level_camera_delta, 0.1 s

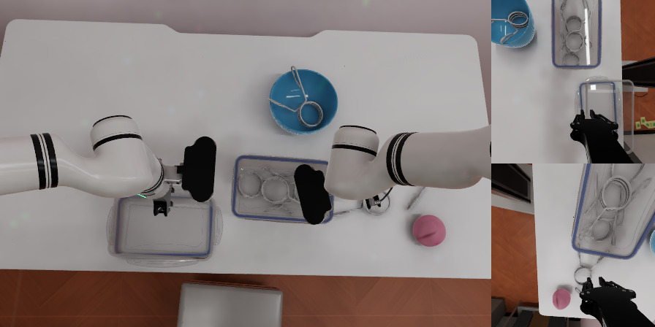R 278 781 153, 40 92 6, -17 1 98, 24. L -130 778 133, 0 100 1, -6 1 -100, 20. Camera 846, 3 97 25, 100 -3 0

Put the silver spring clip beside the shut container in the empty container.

R509520502500500500501 L495466499500499500499
